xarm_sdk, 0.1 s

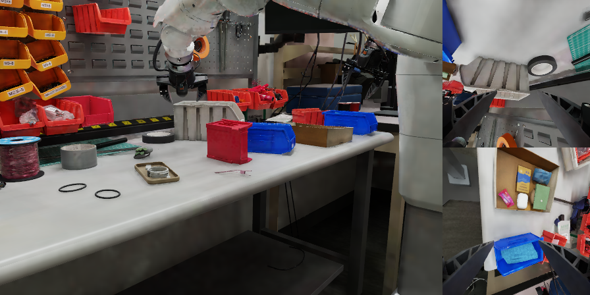R 336 -499 161, 34 0 -94, 94 -2 34, 82. L 697 -5 151, 49 -55 -68, 73 68 -4, 75. Camera -127 840 239, 61 -76 -20, -78 -63 0
right.set_servo_cartesian([336.4, -498.8, 161.2, 159.9, -0.6, 88.7])
right.set_gripper_position(836)
left.set_servo_cartesian([697.4, -5.1, 151.2, -176.9, 47.4, 135.5])
left.set_gripper_position(772)

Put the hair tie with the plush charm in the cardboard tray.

right.set_servo_cartesian([336.4, -498.6, 161.2, 159.8, -0.6, 88.7])
right.set_gripper_position(845)
left.set_servo_cartesian([697.3, 71.9, 124.4, -180.9, 45.5, 132.2])
left.set_gripper_position(779)
